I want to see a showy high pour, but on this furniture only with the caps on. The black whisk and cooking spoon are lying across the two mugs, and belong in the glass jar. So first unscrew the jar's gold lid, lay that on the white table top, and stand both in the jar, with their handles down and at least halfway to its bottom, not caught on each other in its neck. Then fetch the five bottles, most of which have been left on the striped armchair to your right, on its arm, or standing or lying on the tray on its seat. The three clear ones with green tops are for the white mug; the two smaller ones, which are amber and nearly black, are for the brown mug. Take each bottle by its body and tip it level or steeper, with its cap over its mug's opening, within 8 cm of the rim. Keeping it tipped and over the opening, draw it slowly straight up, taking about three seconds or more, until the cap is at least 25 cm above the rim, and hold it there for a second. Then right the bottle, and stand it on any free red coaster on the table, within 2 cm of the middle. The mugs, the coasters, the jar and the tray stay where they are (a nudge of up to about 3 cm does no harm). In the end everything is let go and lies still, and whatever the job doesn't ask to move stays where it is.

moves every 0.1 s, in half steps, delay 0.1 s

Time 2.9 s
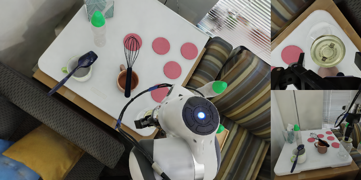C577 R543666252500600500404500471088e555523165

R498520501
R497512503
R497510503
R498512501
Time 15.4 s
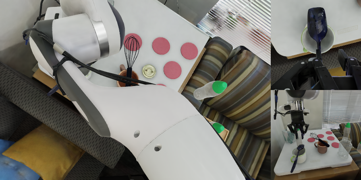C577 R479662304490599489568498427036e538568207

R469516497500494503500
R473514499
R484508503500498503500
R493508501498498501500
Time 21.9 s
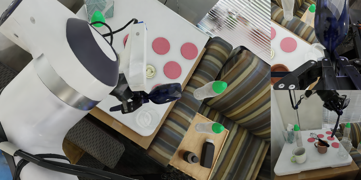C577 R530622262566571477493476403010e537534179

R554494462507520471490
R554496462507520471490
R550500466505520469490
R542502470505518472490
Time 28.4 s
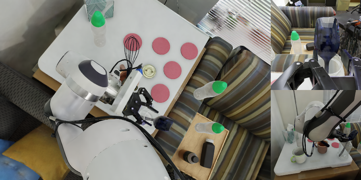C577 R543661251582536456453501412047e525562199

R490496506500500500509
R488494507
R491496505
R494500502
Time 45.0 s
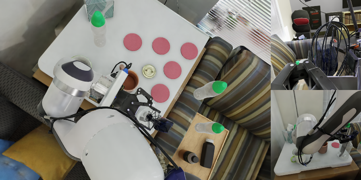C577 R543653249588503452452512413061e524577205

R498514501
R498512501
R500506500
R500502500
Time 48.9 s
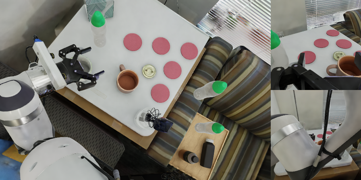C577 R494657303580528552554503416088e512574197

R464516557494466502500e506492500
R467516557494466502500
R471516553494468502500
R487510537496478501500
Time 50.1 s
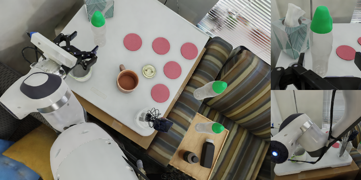C577 R484665325549537579585500447088e518573200

R503506519498492501500
R502504514498492501500
R501502510
R498500504
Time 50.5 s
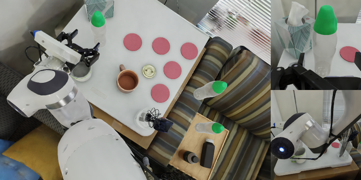C577 R484666327545538581587500451088e520573201

hold
hold
hold
hold
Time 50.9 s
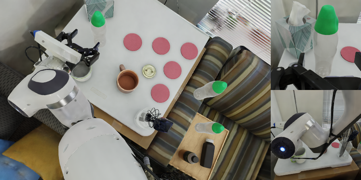C577 R484666328544538581588500452088e520573201

hold
R506502510
R510508518
R520516536
R523522546
R514514535
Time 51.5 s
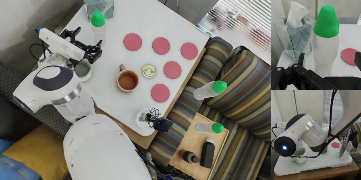C577 R487668332545538581588500452088e521576203

R509512529
R507508523
R513512528
R511512522
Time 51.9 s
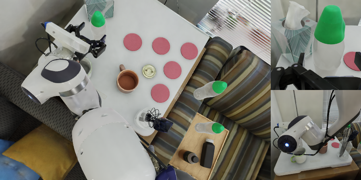C577 R490671338545537581588500452088e522582205

R504504517
R502502512
R504506515
R507508515
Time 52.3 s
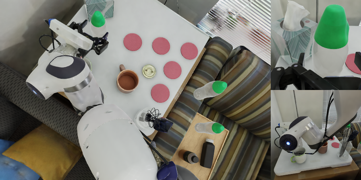C577 R492672341545537581588500452088e523586207

R503504510
R502504509
R502502509
R502504509500500500460
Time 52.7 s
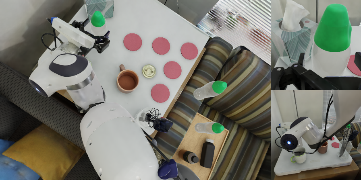C577 R493673343544537581588500452088e523588207

R502504506500500500460
R498500501500498500460
R498500501498498501460
R498500501500500500460
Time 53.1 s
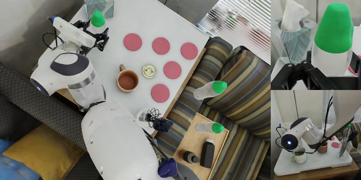C577 R493674344544537582588500452064e523589207

R500500500500500500460
R500500500500500500460
R500500500500500500460
hold
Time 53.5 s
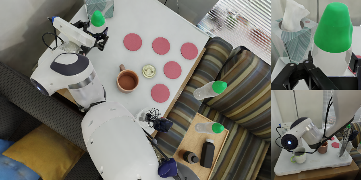C577 R493673344544537582588500452061e524588207

R500488500
R500476500
R499448498506506510490
R499430496512512521490
R496430493518516527490
R492444491518518527490
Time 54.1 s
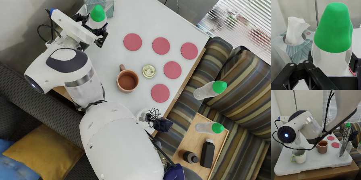C577 R493662344545537582584512448061e524582206

R488464489518518527490
R485472489519518529490
R484480487519520529490
R484488484518520527490
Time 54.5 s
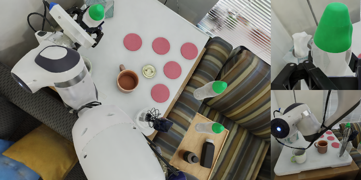C577 R490655342548536580572537441061e523578205

R480496483519520526490
R479502484519520526490
R480508486519520529490
R480508486519520529490
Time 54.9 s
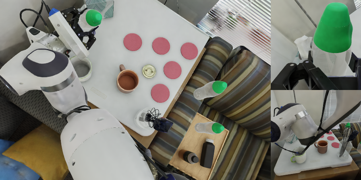C577 R486655339552535578553558438061e520579203

R481508484519518529490
R479512481520518527490
R479512481520518527490
R480512480520520527490
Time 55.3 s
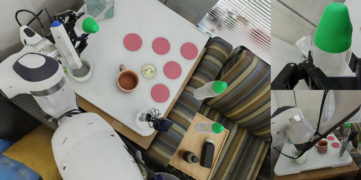C577 R482657335555536576531575442061e517582203

R480514480519518529490
R482514481520516527490
R482516481520516527490
R482518481523516528490
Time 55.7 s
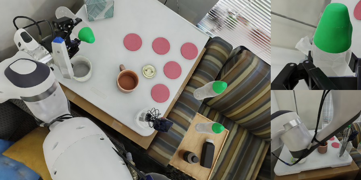C577 R478660331556537574507587451061e514585201

R480516480523516528490
R482516481523514528490
R481516484523514528490
R483516486523514528490
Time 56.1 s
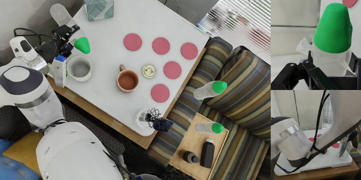C577 R474664327557537574483593467061e512587200

R483516486522514526490
R484514487521512524490
R491510492514508517490
R493508495512508514490e488512492
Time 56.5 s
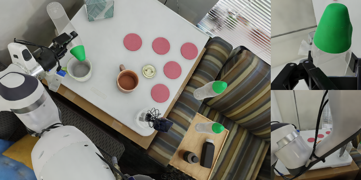C577 R471668324557537574464591482061e510590199

R495506497513510515490e488514492
R490510495513508515490
R493510495511506509490
R500510500510508512490
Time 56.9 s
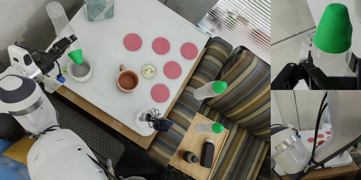C577 R469670323557537573453588492061e508592198

R497508503513510515490
R496506498509506511490
hold
hold
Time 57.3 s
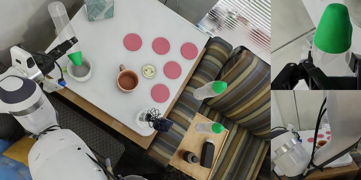C577 R469672323557537573446584500061e508594198

R501496502
hold
hold
hold
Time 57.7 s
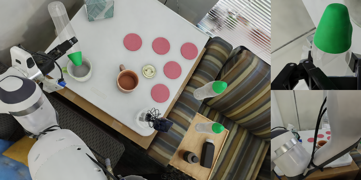C577 R469671323557537573446584500061e508594198

hold
R500494500
R500488500
R500480500
R502480499
R502478499
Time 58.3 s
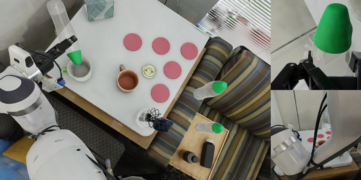C577 R469668323557536573446584500061e508592198

R502476499
R500474500
R499474498
R500476497
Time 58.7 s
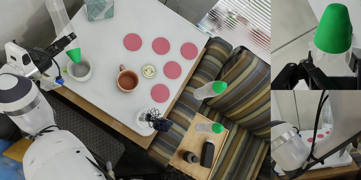C577 R469663323557536574446584501061e508588197

R502474499
R502474499
R502476499
R500476497
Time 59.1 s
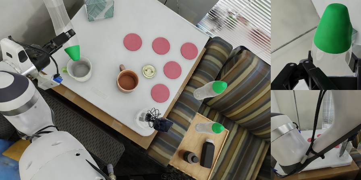C577 R469657323557536574446584501061e509584197

R500476497
R502474499
R502476499
R502476499
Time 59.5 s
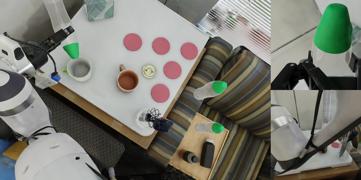C577 R469652323557536574446584501061e509580196

R499476498
R500474497
R502474499
R502476499
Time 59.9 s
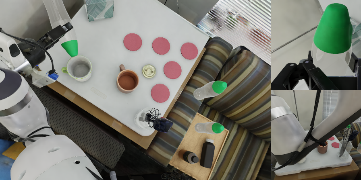C577 R469646323557536574446584501061e510576196

R500476500
R499476498
R500474497
R500474497
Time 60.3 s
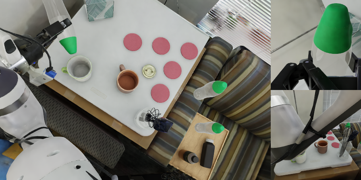C577 R469641323557536574446584501061e511573195

R502476499
R502476499
R502476499
R499474498
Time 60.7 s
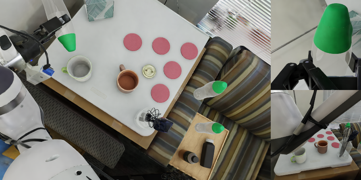C577 R469635323557536574446584501061e511570194

R499476498
R500476500
R502476499
R502474499
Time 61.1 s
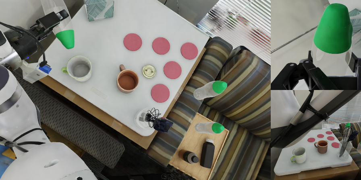C577 R469630323557536574446584501061e512568194

R500474497
R499476498
R500476500
R500476500
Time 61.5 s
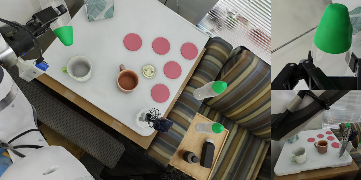C577 R469624323557536574446584501061e513565193

R500474500
R499474498
R500476500
R500478500
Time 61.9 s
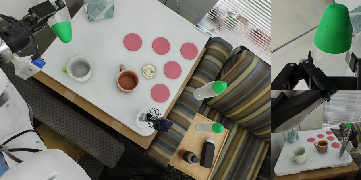C577 R469618323557536574446584501061e513563192

R500480500
R499484498
R499486498
R500494500
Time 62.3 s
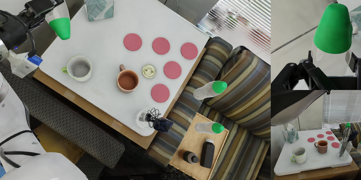C577 R469614323557536573446584501061e514562192

hold
hold
hold
hold
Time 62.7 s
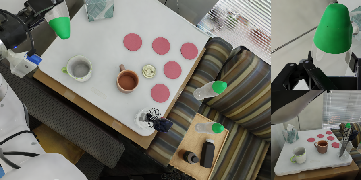C577 R469614323558536573446584500061e514562192

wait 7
R508506504495498494490
R518512506489496491490
R536522514483494483490
R545526519476490478490
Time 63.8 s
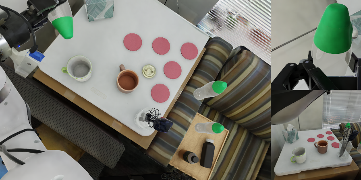C577 R471616324558537572451587494061e515562192

R551528520475490477490
R547528518475490477490
R544526515475490474490
R544528515475490474490
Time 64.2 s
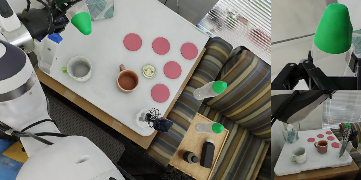C577 R481621328560540569469592475061e519562195

R550528518475492474490
R550528518475492474490
R547528518475492477490
R547528518475490477490
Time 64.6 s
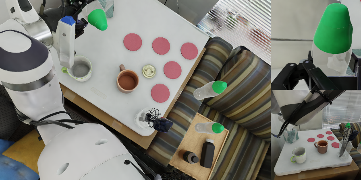C577 R492627331564540565489589456061e521564198

R550526518474490475490
R551528517475488474490
R547530515477488475490
R548530517477488475490
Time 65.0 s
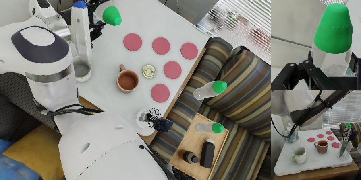C577 R502634335567540562508579440061e524566201

R550530518475488477490
R545530519475488477490
R542532519475488477490
R541532518475488477490
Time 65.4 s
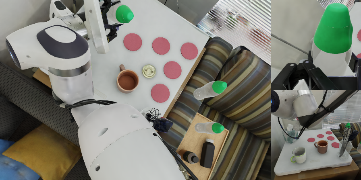C577 R512640338569540560527563427061e527569204

R541534518475488477490
R542534519475486477490
R540538519475486477490
R538540517475486477490
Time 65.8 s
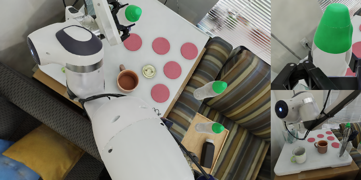C577 R521648341570540559543542420061e529574206

R537540519475488477490
R534542518475488477490
R531548518475488477490
R526548515479488481490
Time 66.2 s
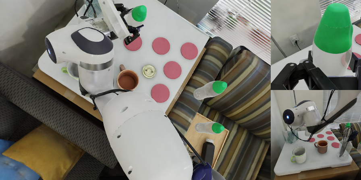C577 R529657344572539557555518418061e531581209

R515530511488492489490
R506522508492496491490e493524501
R504520505492496491490
R501530502494496492490
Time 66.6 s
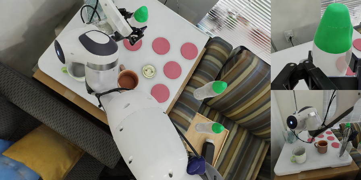C577 R532664346573538557560504420061e532587211

R503522503496496495490
R502512506
R501512504
R500514503
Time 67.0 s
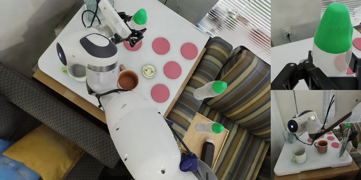C577 R533669346573538557561500421061e531591211

R500512503
R500506503
R498506501
R498506501
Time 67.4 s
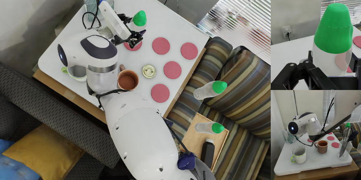C577 R533672346573538557561500421061e531594211

R500504503
hold
hold
hold
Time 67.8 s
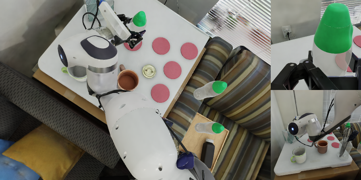C577 R533672346573538557561500421061e531594211

hold
R497498500502500499527
R496498498502500499527
R499500498500500500527
R502500499500500500520
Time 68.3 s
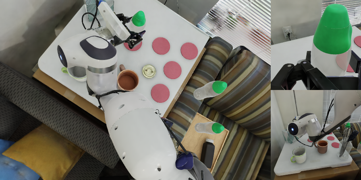C577 R532672346573538557562500421072e530594211

R502500499500500500512
hold
hold
hold
